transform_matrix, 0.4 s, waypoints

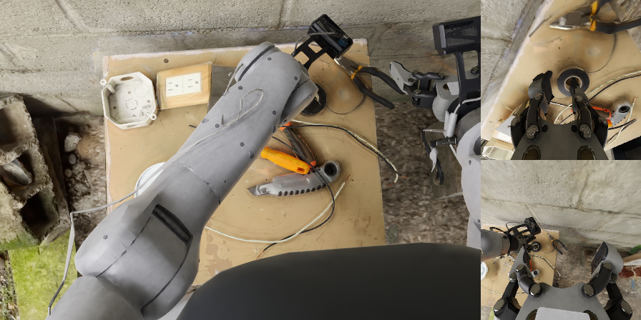R 457 -243 252, 81 12 -57, 14 -99 -1, 121. L 480 -82 18, 22 -25 -94, -74 -67 0, 31. Camera 192 38 1065, 16 -1 -99, -4 -100 0
right matrix: 0.566 0.142 0.812 0.457 0.074 -0.990 0.122 -0.243 0.821 -0.009 -0.571 0.252; gripper: 0.121
left matrix: 0.629 -0.744 0.225 0.480 -0.700 -0.668 -0.254 -0.082 0.339 0.002 -0.941 0.018; gripper: 0.031

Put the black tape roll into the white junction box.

left matrix: 0.625 -0.748 0.224 0.480 -0.702 -0.664 -0.256 -0.084 0.340 0.002 -0.940 0.019; gripper: 0.030
